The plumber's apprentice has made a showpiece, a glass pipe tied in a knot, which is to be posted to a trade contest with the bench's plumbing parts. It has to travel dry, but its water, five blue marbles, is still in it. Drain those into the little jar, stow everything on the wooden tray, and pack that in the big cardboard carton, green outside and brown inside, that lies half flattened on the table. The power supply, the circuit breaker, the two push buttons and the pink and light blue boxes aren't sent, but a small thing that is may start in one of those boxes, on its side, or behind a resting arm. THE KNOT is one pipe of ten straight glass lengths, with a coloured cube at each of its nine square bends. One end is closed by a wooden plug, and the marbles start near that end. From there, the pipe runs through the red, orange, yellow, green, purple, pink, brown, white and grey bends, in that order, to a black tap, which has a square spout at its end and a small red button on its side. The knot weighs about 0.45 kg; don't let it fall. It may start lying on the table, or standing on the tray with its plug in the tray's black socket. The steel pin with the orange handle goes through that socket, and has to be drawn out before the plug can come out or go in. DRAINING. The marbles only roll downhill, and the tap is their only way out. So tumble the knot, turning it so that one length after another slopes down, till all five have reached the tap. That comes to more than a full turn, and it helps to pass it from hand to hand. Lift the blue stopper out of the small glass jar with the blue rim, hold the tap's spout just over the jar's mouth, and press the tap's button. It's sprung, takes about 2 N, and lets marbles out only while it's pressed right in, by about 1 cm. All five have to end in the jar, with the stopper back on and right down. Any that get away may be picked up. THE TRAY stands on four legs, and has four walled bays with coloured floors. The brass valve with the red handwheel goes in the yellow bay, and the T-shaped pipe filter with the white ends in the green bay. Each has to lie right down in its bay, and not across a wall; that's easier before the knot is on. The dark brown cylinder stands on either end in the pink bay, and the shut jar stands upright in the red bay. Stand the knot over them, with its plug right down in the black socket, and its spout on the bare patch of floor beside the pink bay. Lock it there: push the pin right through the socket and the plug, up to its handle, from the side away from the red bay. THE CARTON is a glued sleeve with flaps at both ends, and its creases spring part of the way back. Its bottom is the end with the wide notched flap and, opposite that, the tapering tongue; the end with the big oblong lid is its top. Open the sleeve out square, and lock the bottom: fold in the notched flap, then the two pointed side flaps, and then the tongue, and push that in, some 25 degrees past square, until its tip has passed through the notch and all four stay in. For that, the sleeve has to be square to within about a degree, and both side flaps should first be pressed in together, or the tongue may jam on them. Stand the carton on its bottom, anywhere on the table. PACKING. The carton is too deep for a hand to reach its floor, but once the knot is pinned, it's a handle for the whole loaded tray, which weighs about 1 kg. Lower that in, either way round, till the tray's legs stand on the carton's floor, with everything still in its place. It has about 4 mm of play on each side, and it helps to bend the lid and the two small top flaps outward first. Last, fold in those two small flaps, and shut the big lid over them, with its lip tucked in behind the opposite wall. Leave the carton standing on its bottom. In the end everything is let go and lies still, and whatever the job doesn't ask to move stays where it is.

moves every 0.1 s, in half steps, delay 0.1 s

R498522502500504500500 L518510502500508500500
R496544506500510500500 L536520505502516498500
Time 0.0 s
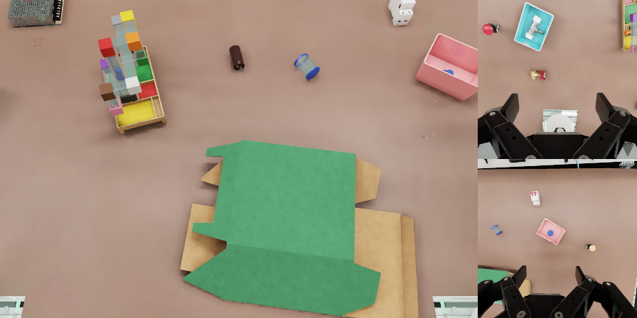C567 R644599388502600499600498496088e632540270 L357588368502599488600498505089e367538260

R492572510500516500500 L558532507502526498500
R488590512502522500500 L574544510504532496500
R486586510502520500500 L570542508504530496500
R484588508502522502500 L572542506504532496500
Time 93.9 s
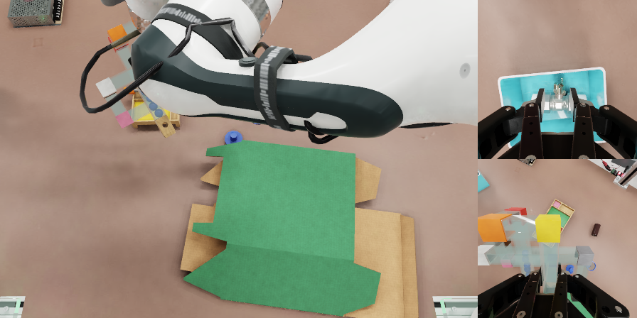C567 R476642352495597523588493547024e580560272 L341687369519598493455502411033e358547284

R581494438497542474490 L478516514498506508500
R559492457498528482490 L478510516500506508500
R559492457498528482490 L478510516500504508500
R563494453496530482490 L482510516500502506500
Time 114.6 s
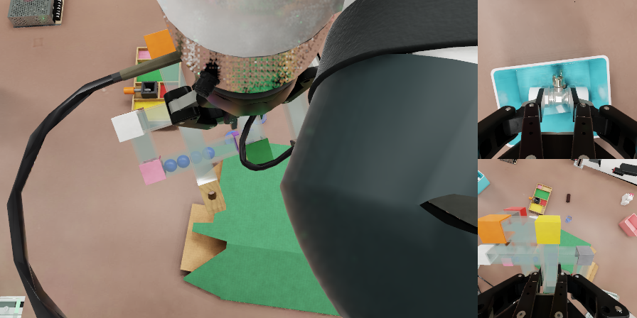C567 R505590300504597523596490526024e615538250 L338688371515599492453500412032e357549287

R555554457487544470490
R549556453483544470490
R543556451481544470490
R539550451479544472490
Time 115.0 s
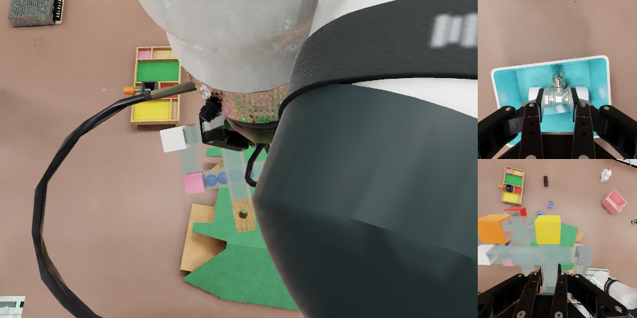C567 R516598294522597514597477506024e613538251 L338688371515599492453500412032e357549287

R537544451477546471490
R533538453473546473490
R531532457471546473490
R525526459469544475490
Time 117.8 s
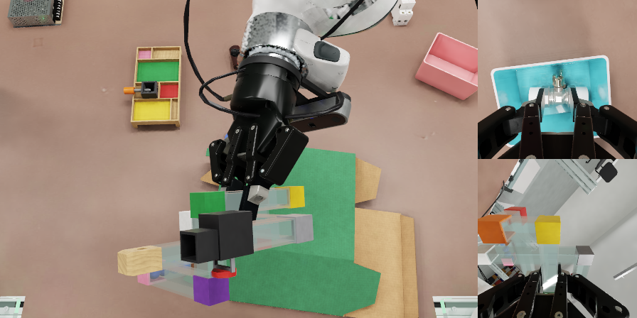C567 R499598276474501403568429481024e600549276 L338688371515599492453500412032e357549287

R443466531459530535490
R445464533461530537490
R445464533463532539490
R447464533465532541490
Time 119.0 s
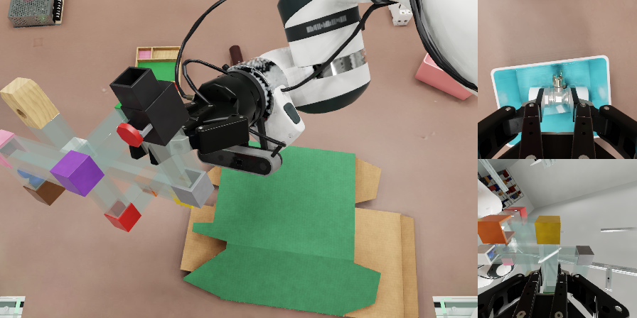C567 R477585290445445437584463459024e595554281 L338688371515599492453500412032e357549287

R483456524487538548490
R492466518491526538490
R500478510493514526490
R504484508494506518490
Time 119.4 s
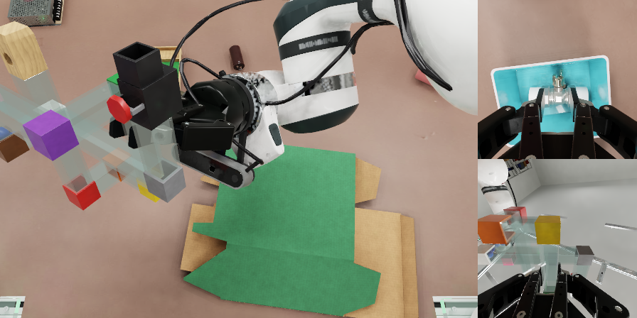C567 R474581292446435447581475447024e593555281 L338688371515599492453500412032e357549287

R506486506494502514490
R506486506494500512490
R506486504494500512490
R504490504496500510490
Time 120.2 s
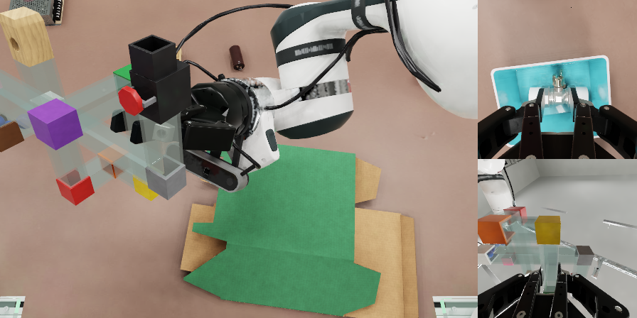C567 R475579293449431449582478447024e592556282 L338688371515599492453500412032e357549287

hold
hold
hold
hold
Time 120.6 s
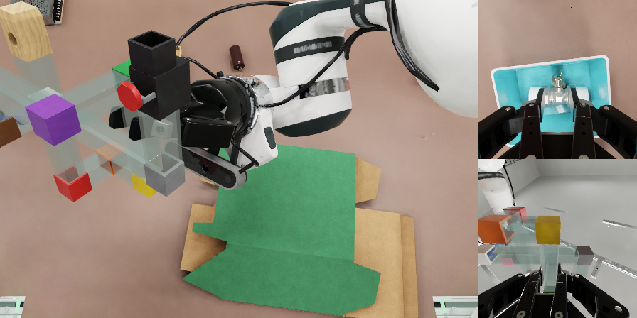C567 R475579293449430449582479447024e592556283 L338688371515599492453500412032e357549287

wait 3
R494492502500512510490
R490480508500524522490
R488470510499536532490
R488468508501542536490
R490470506503544536490
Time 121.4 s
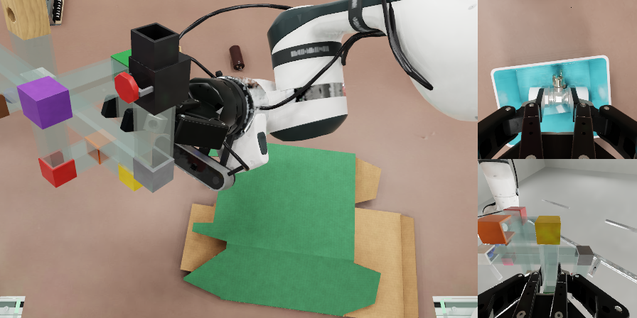C567 R473575295451425456576489436024e591557283 L338688371515599492453500412032e357549287

R492470504505544536490
R494468500509546536490
R494466498511546536490
R494466498515546534490
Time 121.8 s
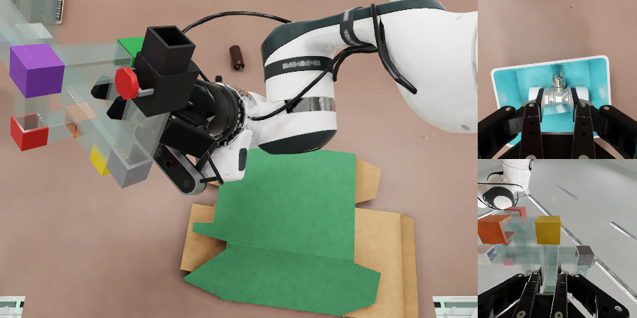C567 R473570295456418464560503420024e589558282 L338688371515599492453500412032e357549287

R494466496515546534490
R494468496517546532490
R494470494519546532490
R494472492521546530490
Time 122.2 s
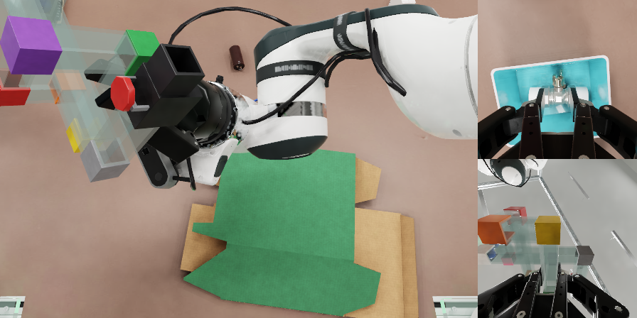C567 R473565295462414466539518410024e588558281 L338688371515599492453500412032e357549287

R496474492525546529490
R498478492527546527490
R500482492529544527490
R504488492531544525490
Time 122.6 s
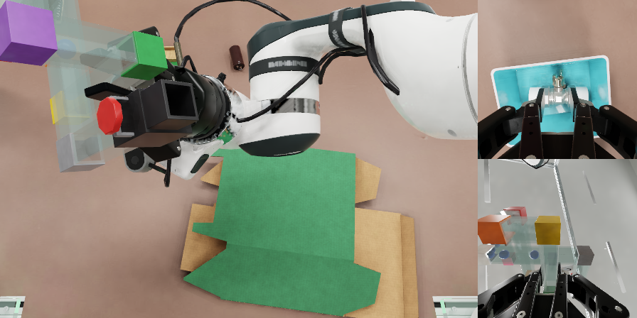C567 R474561295467413464514533407024e587559281 L338688371515599492453500412032e357549287

R506494488535542525490
R508502486540540523490
R512508484544538521490
R516518484546536519490
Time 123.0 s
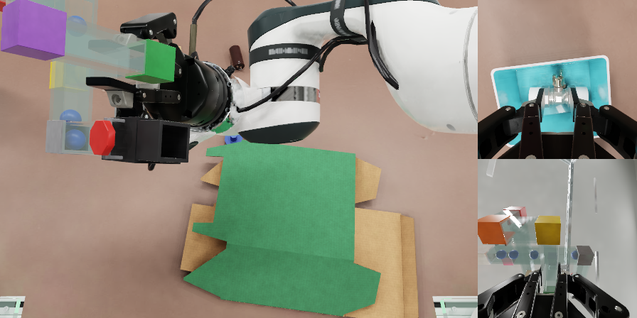C567 R476559295469415458489547412024e587559281 L338688371515599492453500412032e357549287

R518524486548536517490
R524532489550534515490
R528536491552532513490e518490504
R534542495554530511490e522488504
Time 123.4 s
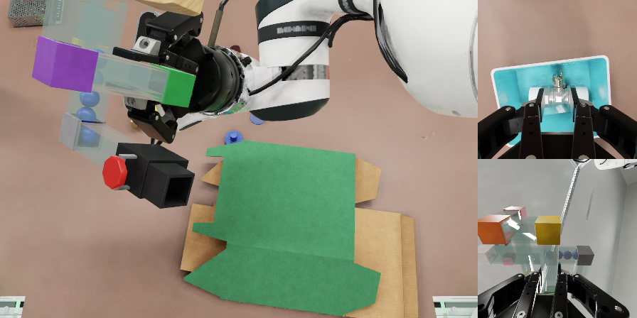C567 R479564295467423446470563428024e588559282 L338688371515599492453500412032e357549287

R540544499554530511490
R548548509554528509490
R554552513554528507490
R562556519556526507490
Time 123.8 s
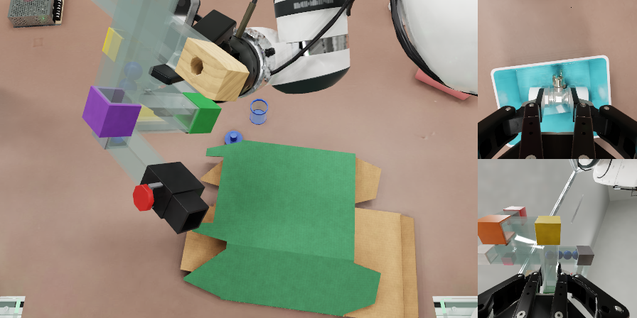C567 R485572297463436432457576451024e590558283 L338688371515599492453500412032e357549287

R566558521556526507490
R569558526556524507490
R569558528556522505490
R550540519540516503490
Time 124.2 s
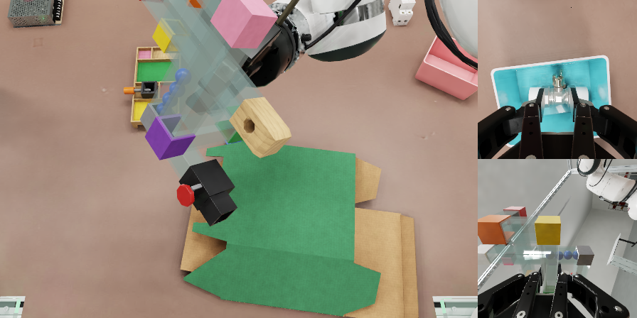C567 R495581301457454422450584478024e594556284 L338688371515599492453500412032e357549287

R548542521540516501490
R548548523542516501490
R542544517538514501490
R549544525540514501490
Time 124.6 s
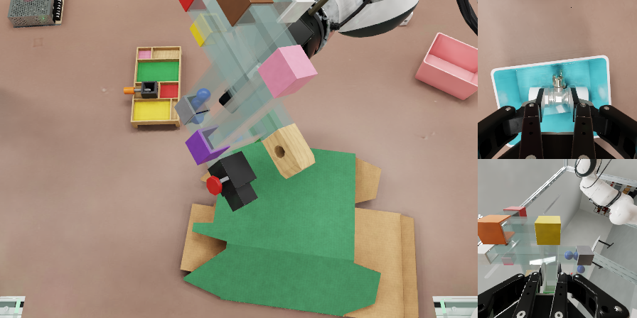C567 R502588305452468418447585498024e598554284 L338688371515599492453500412032e357549287

R555546531542514501490
R551542527538514501490
R557544533538514501490
R561546535540514501490
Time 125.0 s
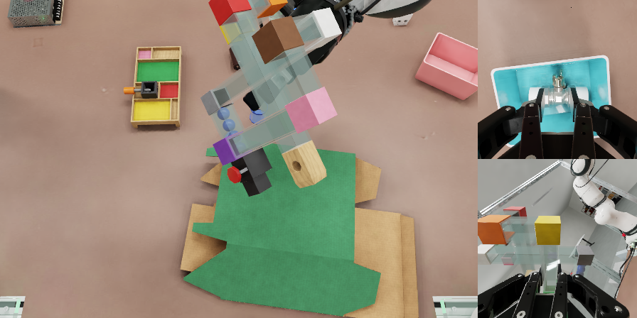C567 R508595310448483417447583516024e601553284 L338688371515599492453500412032e357549287

R557544531538512501490
R563544535538512503490
R567544537540512505490
R565542533538512507490
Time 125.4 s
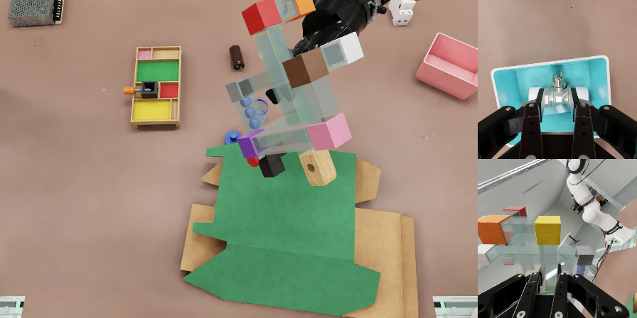C567 R516603316444498417447577534024e604551284 L338688371515599492453500412032e357549287

R569542538538512507490
R573542538538512509490
R571540534536512509490
R575538534536512511490
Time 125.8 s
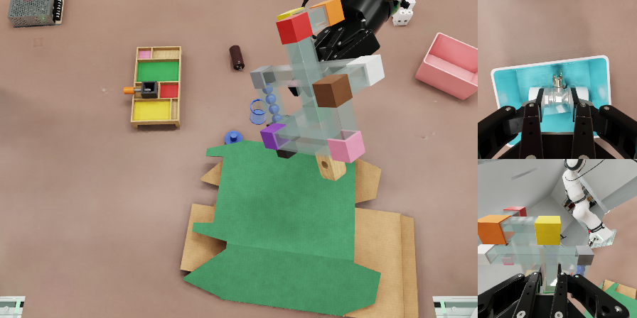C567 R524611324440511421446567551024e607550284 L338688371515599492453500412032e357549287

R577538534536512513490
R577536532534510513490
R579538534536510513490
R579538534536510513490
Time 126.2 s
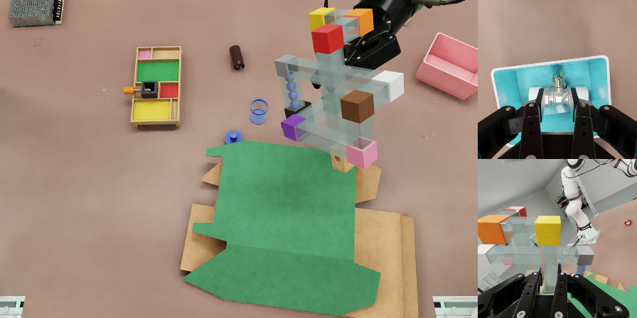C567 R534618331435520427444553564024e610549283 L338688371515599492453500412032e357549287

R575536532534510513490
R558522517524508509490
R552516511520506508490
R546512507518506506490
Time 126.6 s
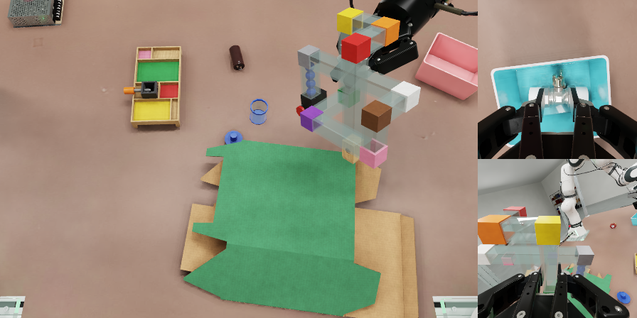C567 R542624337431526433445541573024e612548284 L338688371515599492453500412032e357549287

R544512505518504506490
R544510503516504504490
R542506501514504504490
R538504499512504502490
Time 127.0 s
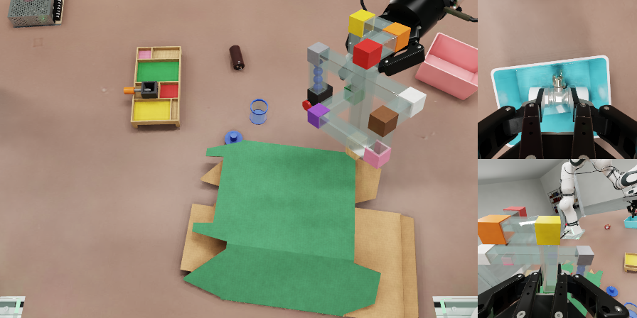C567 R546627339429529436445534576024e613548284 L338688371515599492453500412032e357549287

R534500497512504502490
R532500497510504502490
R532500497510504502490
R532498495510504502490
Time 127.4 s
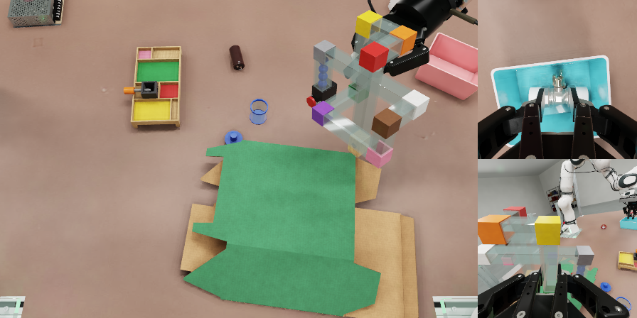C567 R548629341428531438445530578024e614548283 L338688371515599492453500412032e357549287

R528496493508502502490
R524492489
R520490486
R520490486
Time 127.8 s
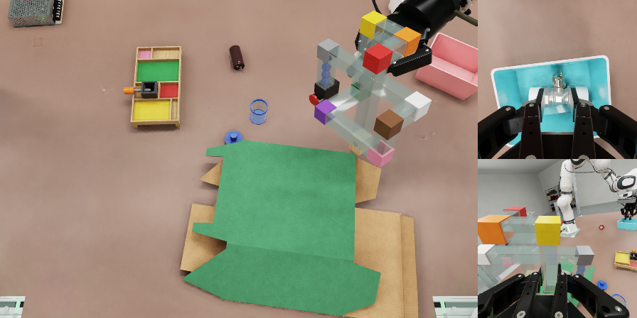C567 R549630342427532439446528579024e615547283 L338688371515599492453500412032e357549287

R520490486
R516490488
R510492490
R504496494
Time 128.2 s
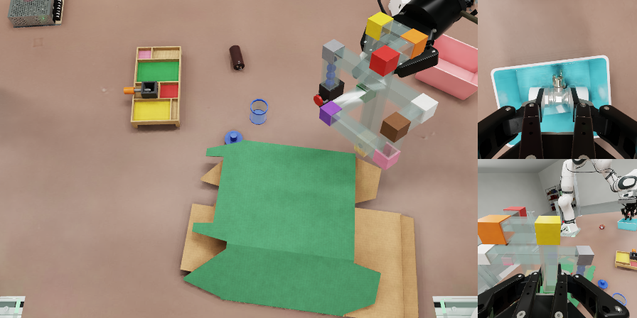C567 R551628340427532440446527580024e616546282 L338688371515599492453500412032e357549287

hold
R496504500
R496506502
R496506504
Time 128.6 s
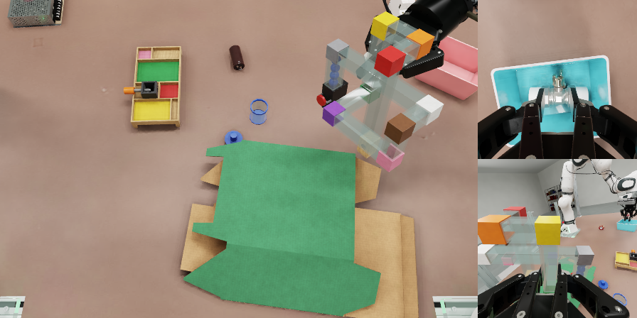C567 R552628340427532440446526580024e617545280 L338688371515599492453500412032e357549287

R496506504
R496504504
R498504504
R500504504
R500504506
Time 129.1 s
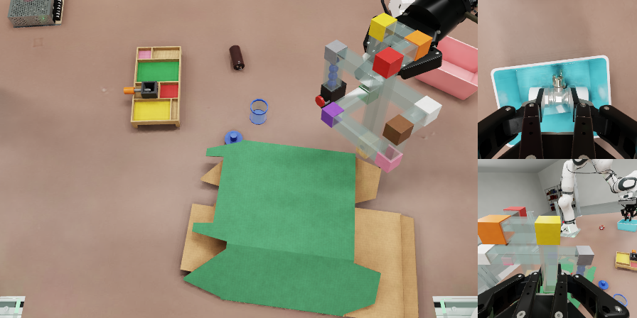C567 R551628339427532440446526580024e617546280 L338688371515599492453500412032e357549287

R500504506
R500502506
R500500506
R500498504
hold
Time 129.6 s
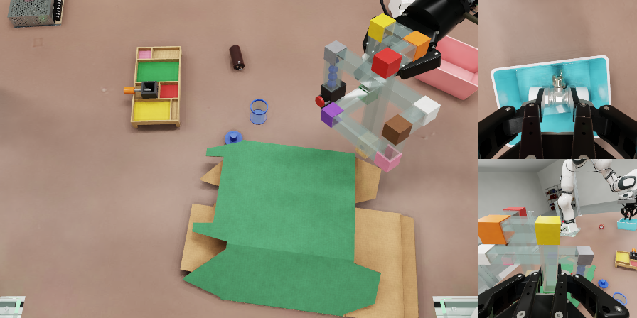C567 R551629340427533440446527580024e616546281 L338688371515599492453500412032e357549287

hold
hold
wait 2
R522512510508502504490
R545528525518506506490
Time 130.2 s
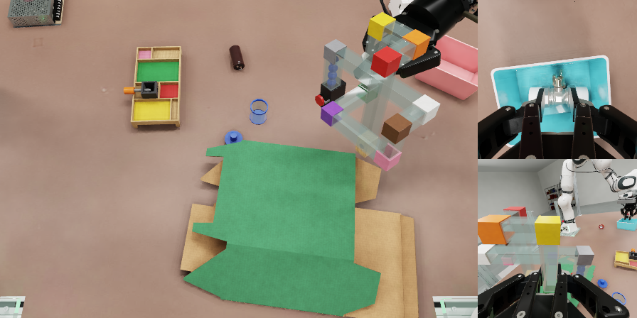C567 R551629340427533440446526580024e616546281 L338688371515599492453500412032e357549287

R565542537526508507490
R557538533522508504490
R561542529522510504490
R563546529522510504490
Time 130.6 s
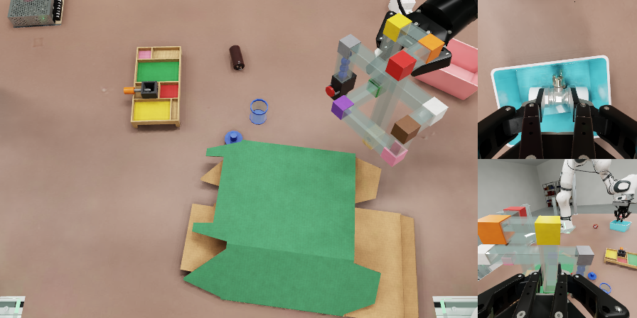C567 R560633346424537446447514584024e618546282 L338688371515599492453500412032e357549287

R571552532526512503490
R558542523520510502490
R550554517516508502490
R540564511512506500490
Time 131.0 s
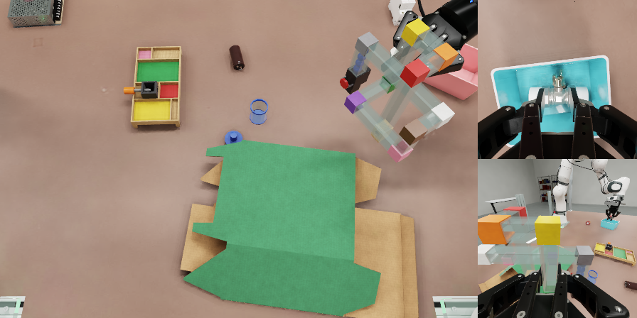C567 R568639351421541454451504587024e619547283 L338688371515599492453500412032e357549287

R534574511512506500490
R530572509510506500490
R520560504506506500490
R512546502
